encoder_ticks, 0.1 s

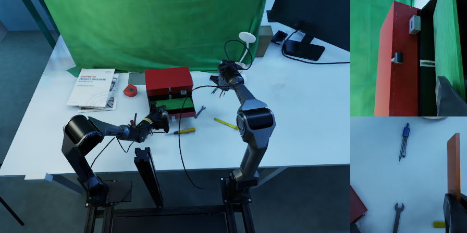R joints 10 105 -88 -16 59 43, 440 -281 168, 36 -20 -91, -48 -88 0, 4. L joints -49 101 -38 -24 -42 91, 348 19 124, 82 -48 -33, -41 -7 -91, 15. Camera -199 -25 914, 54 -1 -84, -2 -100 0
2160,3238,1041,1862,2718,2537,4,1491,3198,1621,1772,1566,3081,15

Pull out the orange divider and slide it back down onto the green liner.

2160,3238,1041,1862,2718,2537,0,1517,3161,1581,1780,1743,3046,16
